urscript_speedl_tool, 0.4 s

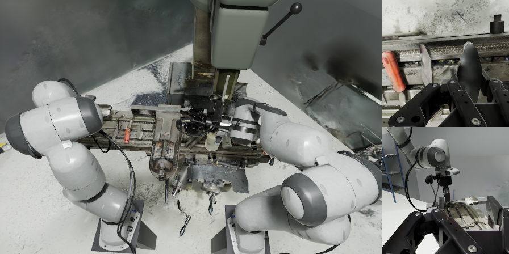R -30 764 545, -98 0 22, 22 9 97, 60. L -514 1008 627, 10 100 1, -98 10 15, 32. Camera 1118, 2 84 54, 100 -2 0

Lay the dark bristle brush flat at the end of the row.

speedl(in_tool([0.000, 0.000, 0.000, 0.00, 0.00, 0.00]), a=5) # right
rq_move(81) # right
speedl(in_tool([-0.004, 0.053, 0.155, -0.19, 0.02, -0.21]), a=5) # left
rq_move(255) # left
